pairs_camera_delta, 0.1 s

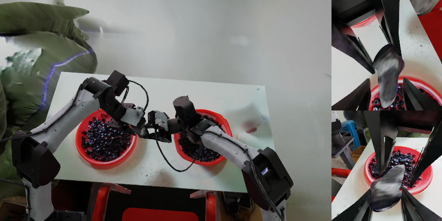R -74 81 811, -93 22 28, -7 -89 46, 39. L -113 65 810, 50 58 65, -41 82 -41, 46. Camera 909, 1 -43 -90

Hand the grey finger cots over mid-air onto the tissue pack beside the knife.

R: position x=+4 y=-2 z=-1 rotation rx=+1.0 ry=-0.3 rz=-0.3 grip=-7 | L: position x=-2 y=+0 z=-2 rotation rx=-0.2 ry=-0.3 rz=-0.2 grip=+1
